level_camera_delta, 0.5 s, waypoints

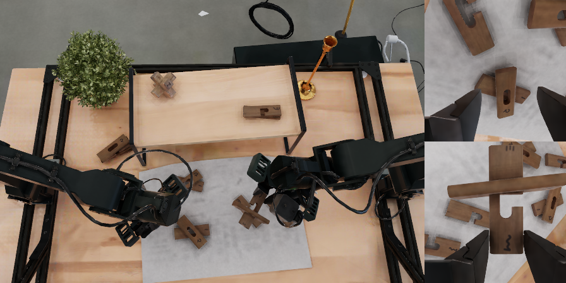R 122 787 159, -51 85 -9, -77 -42 48, 28. L -97 845 124, 36 93 0, 73 -28 63, 45. Camera 926, 1 94 35, 100 -1 0

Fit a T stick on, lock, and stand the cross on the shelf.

R506504505503481507472 L492511505495484518501
